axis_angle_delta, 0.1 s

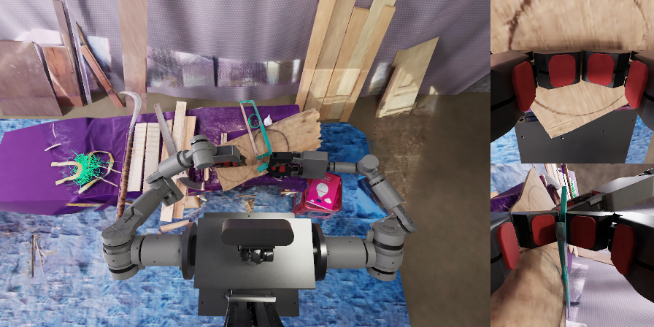R 389 -67 152, 10 98 -16, 25 13 96, 1. L 413 96 33, 10 -22 -97, -2 -97 22, 0. Camera 31 31 1295, 29 0 -96, 1 -100 1

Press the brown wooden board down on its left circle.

right position: -2.3 0.1 -0.3; rotation: 0.27 -0.92 -0.29 2.1; gripper: 0.0
